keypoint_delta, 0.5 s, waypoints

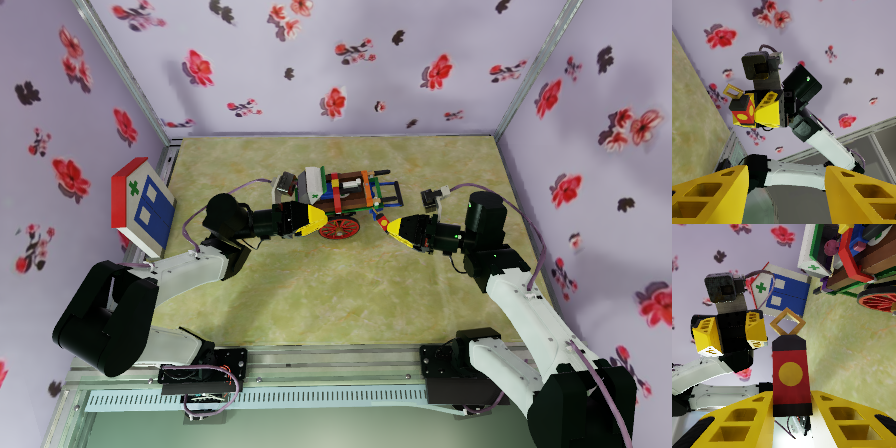R 122 613 344, -94 20 29, 27 93 25, 19. L -33 572 349, 99 -10 5, -8 -93 -35, 44. Camera 847, 0 86 50, 100 0 0

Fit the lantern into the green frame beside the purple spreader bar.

R455480499499477483481441477 L500500500500496498500504502
